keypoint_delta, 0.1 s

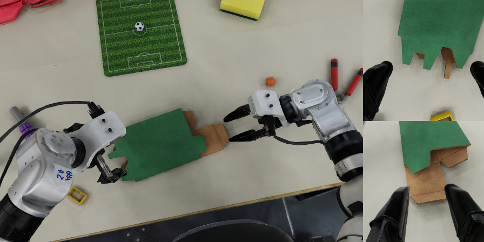R 102 623 215, -86 48 -18, -20 1 98, 38. L -139 607 164, 32 91 25, 56 3 -83, 81. Camera 672, 0 94 35, 100 0 0

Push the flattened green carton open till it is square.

R499499500496497507499496498 L533495532487503469497514476
